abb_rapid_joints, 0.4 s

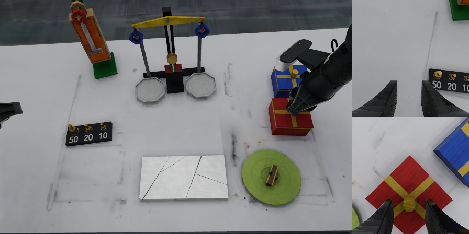R joints 3 97 -60 9 48 -44, 333 -255 86, 15 12 -98, 64 -77 0, 33. L joints 17 59 -39 -10 36 8, 268 354 203, 60 12 -79, 20 -98 1, 25. Camera 17 -2 569, 52 5 -85, -2 -100 -7
T_ROB_R: MoveAbsJ [3.5,96.9,-59.9,9.1,48.0,-44.1], vmax, fine, tool0;
T_ROB_R: g_MoveTo 33.1;
T_ROB_L: MoveAbsJ [16.7,58.8,-38.6,-9.8,36.0,7.8], vmax, fine, tool0;
T_ROB_L: g_MoveTo 25.0;

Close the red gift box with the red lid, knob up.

T_ROB_R: MoveAbsJ [-1.3,83.8,-51.5,9.1,43.8,-33.1], vmax, fine, tool0;
T_ROB_R: g_MoveTo 33.9;
T_ROB_L: g_MoveTo 25.6;
